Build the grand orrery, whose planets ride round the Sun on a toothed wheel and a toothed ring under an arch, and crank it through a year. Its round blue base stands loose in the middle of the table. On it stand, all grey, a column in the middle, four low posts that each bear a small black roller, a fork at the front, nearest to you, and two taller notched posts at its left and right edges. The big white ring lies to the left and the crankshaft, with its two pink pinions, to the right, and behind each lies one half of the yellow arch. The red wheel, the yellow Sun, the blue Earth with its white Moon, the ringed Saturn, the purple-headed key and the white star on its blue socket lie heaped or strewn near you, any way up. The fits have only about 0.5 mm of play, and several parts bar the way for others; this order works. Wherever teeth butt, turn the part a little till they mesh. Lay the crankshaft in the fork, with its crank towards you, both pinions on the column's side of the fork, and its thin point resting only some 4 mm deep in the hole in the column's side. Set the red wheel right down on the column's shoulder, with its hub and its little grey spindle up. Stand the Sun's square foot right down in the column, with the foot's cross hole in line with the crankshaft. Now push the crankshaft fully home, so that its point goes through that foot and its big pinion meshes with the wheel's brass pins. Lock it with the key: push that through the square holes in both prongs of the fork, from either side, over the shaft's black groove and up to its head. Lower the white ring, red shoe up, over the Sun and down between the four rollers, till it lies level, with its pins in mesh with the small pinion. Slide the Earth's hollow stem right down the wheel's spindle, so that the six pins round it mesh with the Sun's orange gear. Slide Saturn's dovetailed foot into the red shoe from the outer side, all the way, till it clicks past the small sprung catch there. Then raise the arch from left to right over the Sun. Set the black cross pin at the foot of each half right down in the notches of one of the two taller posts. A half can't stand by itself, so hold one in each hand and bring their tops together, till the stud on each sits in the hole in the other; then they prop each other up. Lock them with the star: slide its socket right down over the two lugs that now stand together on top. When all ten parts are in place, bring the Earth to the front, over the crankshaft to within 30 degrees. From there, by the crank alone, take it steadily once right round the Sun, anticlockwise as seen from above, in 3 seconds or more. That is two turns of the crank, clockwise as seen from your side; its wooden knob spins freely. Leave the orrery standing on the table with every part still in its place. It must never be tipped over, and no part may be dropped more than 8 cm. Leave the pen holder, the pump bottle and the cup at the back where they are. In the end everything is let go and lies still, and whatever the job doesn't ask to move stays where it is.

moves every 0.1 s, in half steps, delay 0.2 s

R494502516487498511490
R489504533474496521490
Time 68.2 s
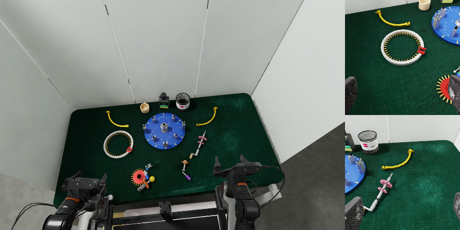C558 R562702318497541591600497505100 L418703301503556583600506493100

R480512554459496532480
R473510568454498537485
R468520575450502537479
R466530579448504535484
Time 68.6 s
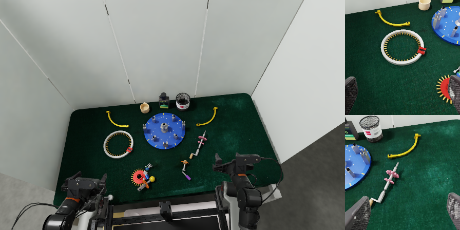C558 R561705323490557581599510505081 L418703301503556583600506493100

R460546578447506531478
R456558578445510527484
R454576572444512518479
R451588565444512514485
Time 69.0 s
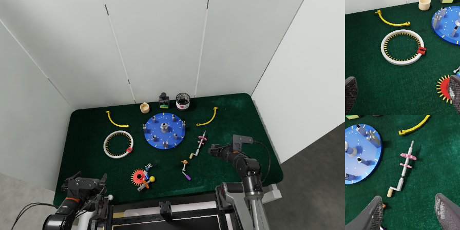C558 R554712334477578558595530497054 L418703301503556583600506493100

R446604553443516510487
R445616545443516508493
R453612531451516503500
R458604522460514500500
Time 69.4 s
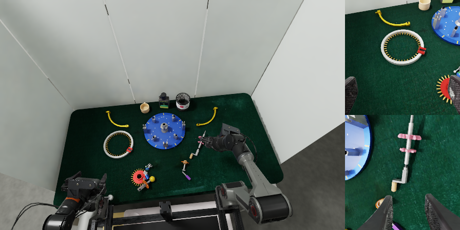C558 R547729343474592529592532479034 L418703301503556583600506493100

R470584517478510500500
R478572514492506501500
R487542513
R493524505
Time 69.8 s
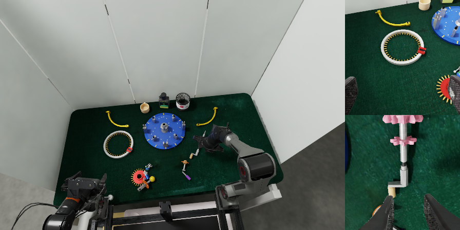C558 R541746346476597509590526465033 L418703301503556583600506493100

R498510500
R498508498
R498508496
R498508496
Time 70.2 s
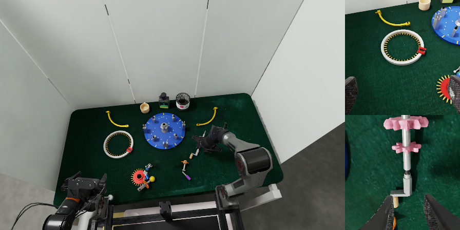C558 R540749347475596510589527464033 L418703301503556583600506493100

R498506498
hold
hold
hold
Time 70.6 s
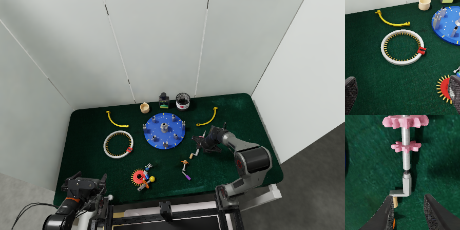C558 R540750347475596510590527465033 L418703301503556583600506493100

hold
R496520502
R492540503500498500500
R490546503
R489542505
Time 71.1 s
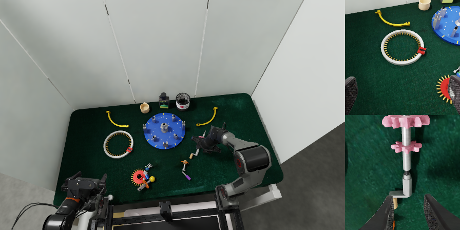C558 R539752347475596509590526465033 L418703301503556583600506493100

R489534505
R491532505
R492530503
R494528503
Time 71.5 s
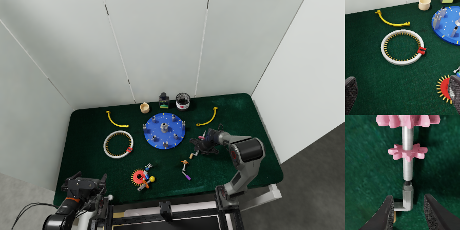C558 R537759348475596509590526466033 L418703301503556583600506493100

R496518504
R498508502
hold
hold
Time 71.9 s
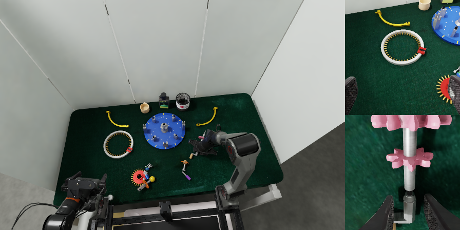C558 R536763348475596509590527466033 L418703301503556583600506493100

R500500498502500500474
R500500498502500500474
R500500500500500500487
R500500500500500500494
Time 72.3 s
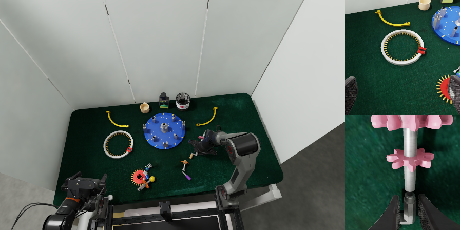C558 R536763348475596510590527466016 L418703301503556583600506493100

R500500500500500500495
R500498500500500500495
hold
hold
